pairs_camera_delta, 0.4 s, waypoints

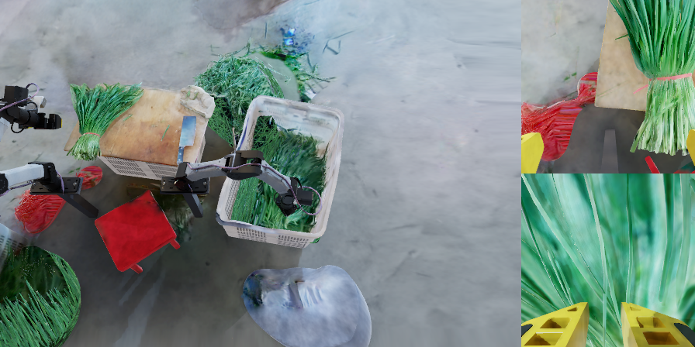R 112 170 1557, -2 45 89, 57 74 -36, 21. L -881 -204 1380, 1 4 100, 100 0 -1, 94. Camera 1703, 0 -45 -89

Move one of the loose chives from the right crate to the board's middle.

R: position x=+2 y=+0 z=+2 rotation rx=+0.1 ry=+0.8 rz=-0.6 grip=+1 | L: position x=+0 y=+0 z=+0 rotation rx=-0.6 ry=-0.4 rz=+0.1 grip=+1
